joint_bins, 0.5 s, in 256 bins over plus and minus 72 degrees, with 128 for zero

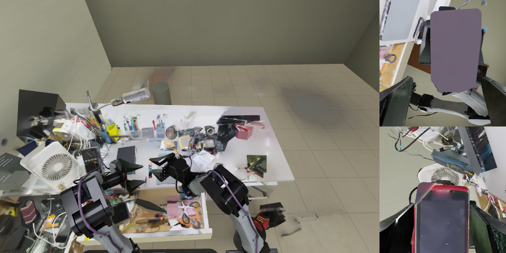R joints 41 126 63 54 -9 106, 388 196 110, 62 77 -17, -33 6 -94, 65. L joints 33 106 59 -35 73 -25, 332 246 123, 55 -78 -29, 38 -7 92, 85. Camera -88 14 886, 69 -1 -73, -3 -100 -1

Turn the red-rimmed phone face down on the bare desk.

128 128 128 128 128 128 71 124 113 109 160 116 99 253
